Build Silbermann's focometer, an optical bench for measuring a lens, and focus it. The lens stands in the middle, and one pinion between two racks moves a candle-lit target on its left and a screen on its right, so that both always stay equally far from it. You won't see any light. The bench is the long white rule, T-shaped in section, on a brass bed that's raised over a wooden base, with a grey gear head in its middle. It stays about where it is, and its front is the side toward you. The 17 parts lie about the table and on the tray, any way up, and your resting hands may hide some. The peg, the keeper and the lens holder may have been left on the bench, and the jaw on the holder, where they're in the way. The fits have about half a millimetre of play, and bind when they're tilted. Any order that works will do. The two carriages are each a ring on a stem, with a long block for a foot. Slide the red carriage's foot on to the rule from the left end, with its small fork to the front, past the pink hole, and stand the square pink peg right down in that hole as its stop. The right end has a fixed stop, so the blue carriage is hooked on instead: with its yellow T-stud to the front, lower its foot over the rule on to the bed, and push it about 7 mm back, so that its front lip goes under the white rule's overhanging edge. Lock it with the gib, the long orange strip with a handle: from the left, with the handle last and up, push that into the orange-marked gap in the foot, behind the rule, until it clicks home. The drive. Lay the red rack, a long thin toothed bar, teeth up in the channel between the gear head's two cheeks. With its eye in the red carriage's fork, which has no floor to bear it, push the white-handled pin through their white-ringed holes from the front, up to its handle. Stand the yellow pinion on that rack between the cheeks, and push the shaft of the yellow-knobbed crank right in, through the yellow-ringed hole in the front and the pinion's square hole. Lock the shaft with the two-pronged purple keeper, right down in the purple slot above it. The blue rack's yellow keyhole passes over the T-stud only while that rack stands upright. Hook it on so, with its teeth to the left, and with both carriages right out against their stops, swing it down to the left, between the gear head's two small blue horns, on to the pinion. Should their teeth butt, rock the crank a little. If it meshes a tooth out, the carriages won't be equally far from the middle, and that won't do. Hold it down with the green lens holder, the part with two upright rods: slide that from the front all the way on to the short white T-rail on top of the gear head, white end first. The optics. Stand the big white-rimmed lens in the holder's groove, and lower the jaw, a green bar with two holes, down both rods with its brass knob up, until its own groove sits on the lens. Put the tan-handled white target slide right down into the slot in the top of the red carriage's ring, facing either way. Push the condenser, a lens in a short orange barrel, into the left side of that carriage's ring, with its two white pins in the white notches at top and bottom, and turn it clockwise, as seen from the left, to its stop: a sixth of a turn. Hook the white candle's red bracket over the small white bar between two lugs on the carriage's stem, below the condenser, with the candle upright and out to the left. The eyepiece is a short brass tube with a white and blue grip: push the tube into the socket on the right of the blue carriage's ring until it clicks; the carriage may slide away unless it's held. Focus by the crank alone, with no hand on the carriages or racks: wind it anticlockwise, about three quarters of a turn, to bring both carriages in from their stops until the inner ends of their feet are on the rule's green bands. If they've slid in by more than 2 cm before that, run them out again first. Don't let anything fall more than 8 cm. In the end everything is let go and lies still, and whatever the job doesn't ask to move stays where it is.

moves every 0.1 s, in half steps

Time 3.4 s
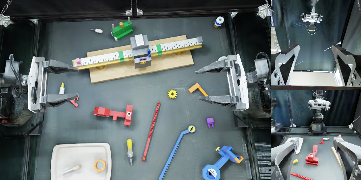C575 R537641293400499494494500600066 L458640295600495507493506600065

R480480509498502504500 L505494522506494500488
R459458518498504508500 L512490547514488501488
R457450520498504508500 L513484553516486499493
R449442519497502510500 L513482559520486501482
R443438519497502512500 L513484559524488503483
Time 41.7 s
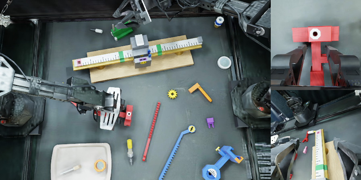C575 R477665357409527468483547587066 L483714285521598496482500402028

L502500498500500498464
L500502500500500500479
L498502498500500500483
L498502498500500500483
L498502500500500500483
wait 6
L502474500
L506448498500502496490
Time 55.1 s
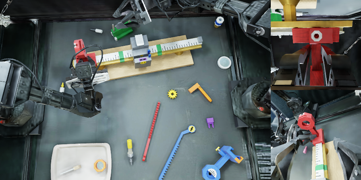C575 R477665357409527468483547587066 L448693337477524594403496477018

L528500503
L528500503
L528500503
L530500504
L528500503
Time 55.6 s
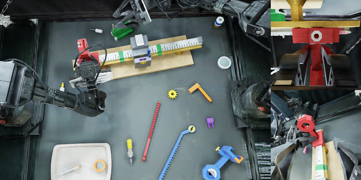C575 R477665357409527468483547587066 L451693337477523594403496477018

L528500503
L530500504
L528500503
L530500504
L530500504
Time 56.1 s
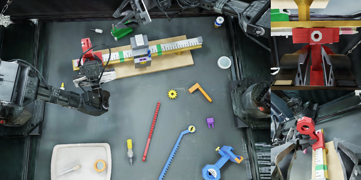C575 R477665357409527468483547587066 L455693338477523594403496477018

L528498503
L528498503
L530500504
L530498504
L530498504
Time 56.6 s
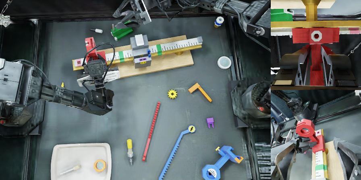C575 R477665357409527468483547587066 L458693339477523594403496477018

L528498503
L528498501
L530498504
L530498504
L528498503
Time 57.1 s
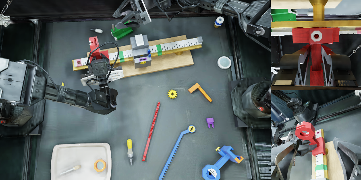C575 R477665357409527468483547587066 L461693339477523594403496477018

L528500503
L530498504
L528498503
L528498503
L530498502
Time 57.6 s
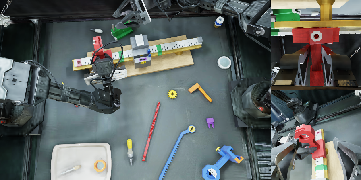C575 R477665357409527468483547587066 L464693340477523594403496477018

L526498503
L528498501
L528496503
L528498503
L528498503
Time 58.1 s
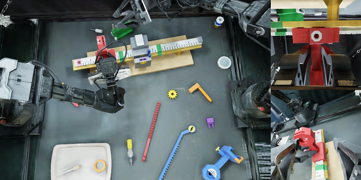C575 R477665357409527468483547587066 L467693341477523594403496477018

L530498502
L528498503
L528498503
L528498501496504496490
L528498503496504496490
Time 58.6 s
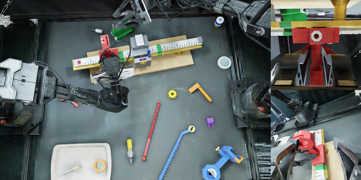C575 R477665357409527468483547587066 L471693341477523595403496477018

L528498503496502496490
L530496504
L528496501496502496490
L528498503496504496490
L530498504496504496490
